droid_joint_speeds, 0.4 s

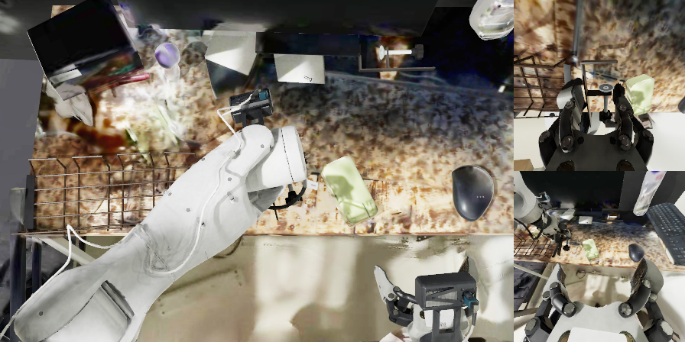R joints -129 -68 93 -135 -73 4 14, 345 -234 198, 94 16 -30, 16 -99 -2, 120. L joints 35 -98 -38 -48 33 53 -51, 521 -24 57, 30 -8 -95, 26 -95 16, 49. Camera 187 -12 1055, 30 2 -95, 7 -100 0

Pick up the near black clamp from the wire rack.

[0.00, 0.00, 0.00, 0.00, 0.00, 0.00, 0.00, 0.00, 0.07, -0.14, -0.24, 0.24, 0.22, -0.18, 0.07, 0.94]
